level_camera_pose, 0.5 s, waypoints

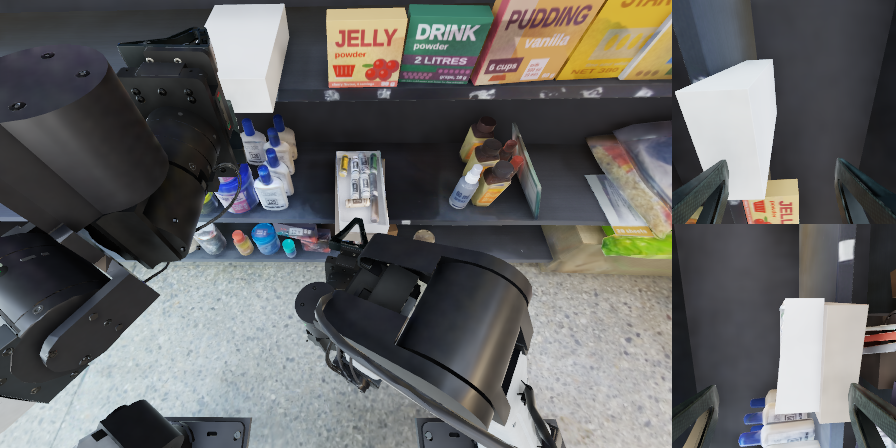R 38 477 264, 28 6 96, 1 100 -7, 88. L -127 174 281, 0 2 100, 1 -100 2, 71. Camera 541, 0 85 53, 100 0 0
R510619316528506596501600493088 L468543320500502600501400502071

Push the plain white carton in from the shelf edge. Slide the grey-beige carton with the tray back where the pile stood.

R510619327527505596501600494088 L468543333500502600501400502072
